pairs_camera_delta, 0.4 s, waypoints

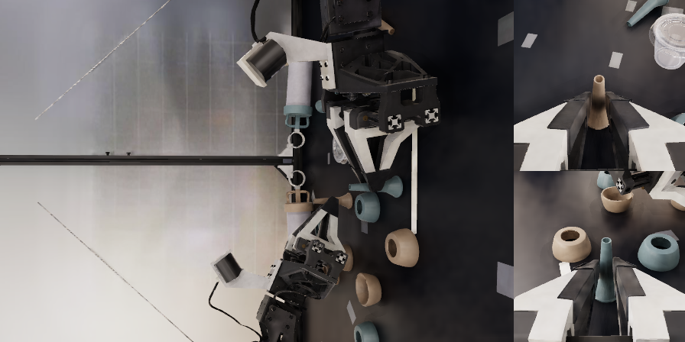R 117 8 361, 15 95 29, -14 -27 95, 9. L 102 48 491, 41 -87 28, 13 -25 -96, 9. Camera 198, -99 0 -14

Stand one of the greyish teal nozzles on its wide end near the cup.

R: position x=+1 y=+0 z=+0 grip=+23 | L: position x=+0 y=+0 z=+1 rotation rx=-0.2 ry=+0.0 rz=-0.1 grip=+39
